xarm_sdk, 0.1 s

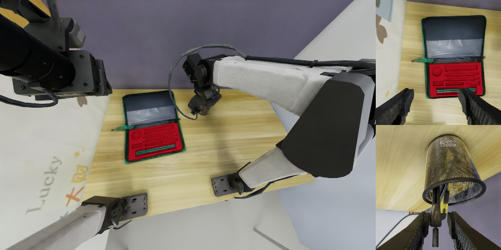R 371 -192 137, 35 -47 -81, 86 50 9, 20. L 276 180 317, 46 1 -89, 1 -100 -1, 50. Camera 53 13 518, 44 -17 -88, -18 -98 9
right.set_servo_cartesian([371.3, -191.9, 137.3, 173.9, 35.4, 116.3])
right.set_gripper_position(213)
left.set_servo_cartesian([275.9, 180.0, 317.4, -179.2, -27.5, 0.2])
left.set_gripper_position(528)

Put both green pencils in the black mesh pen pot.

right.set_servo_cartesian([372.0, -192.5, 138.8, 173.1, 36.1, 115.8])
right.set_gripper_position(209)
left.set_servo_cartesian([275.9, 180.0, 317.4, -179.3, -27.6, 0.3])
left.set_gripper_position(526)
